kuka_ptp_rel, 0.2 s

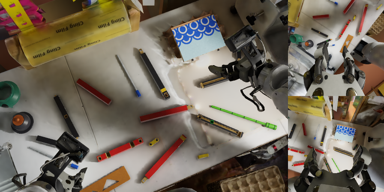R joints -58 -23 103 -121 -15 14 79, 458 -353 263, 80 20 -57, 24 -97 0, 121. L joints 76 50 -109 -130 -41 -16 -36, 335 133 258, 38 -40 -83, -84 -53 -13, 41. Camera 200 2 1063, 28 -12 -95, -39 -92 0

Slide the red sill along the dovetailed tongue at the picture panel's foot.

L: PTP_REL {A1 6.55, A2 4.46, A3 -3.24, A4 6.26, A5 1.92, A6 -1.99, A7 -1.04}
L: GRIP(40.0)
